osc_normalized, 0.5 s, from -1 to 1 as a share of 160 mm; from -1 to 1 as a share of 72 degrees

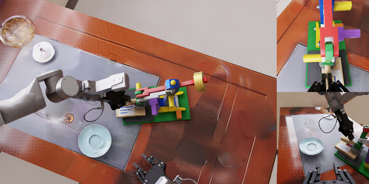R 233 -16 129, 37 86 -34, 93 -36 11, 30. L 420 104 81, 31 -63 -71, -90 -43 -1, 4. Camera 149 -37 1093, 29 11 -95, 35 -94 0

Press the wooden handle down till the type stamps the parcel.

[0.000, 0.000, 0.000, 0.000, 0.000, 0.000, 0.16, -0.061, 0.061, 0.200, 0.006, 0.015, 0.000, 0.88]
